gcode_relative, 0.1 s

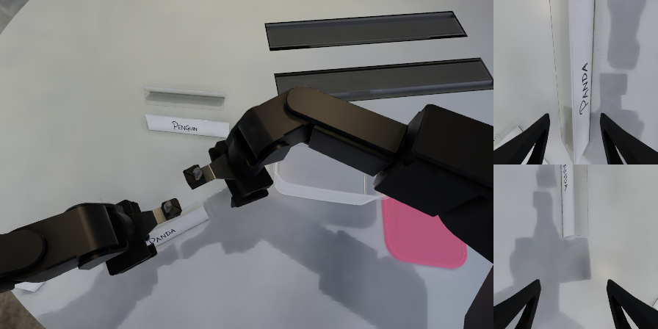R 423 28 85, -18 36 -92, 90 44 0, 69. L 336 192 48, 10 -5 -99, -89 -46 -7, 53. Camera 271 2 562, 39 -2 -92, -1 -100 2

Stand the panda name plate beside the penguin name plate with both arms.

T1 G91 G1 X-4.6 Y10.5 Z-3.9 A0.0 B-0.1 C-0.3 S70.3
T2 G91 G1 X-4.0 Y11.0 Z4.8 A-3.4 B-1.7 C0.4 S56.1
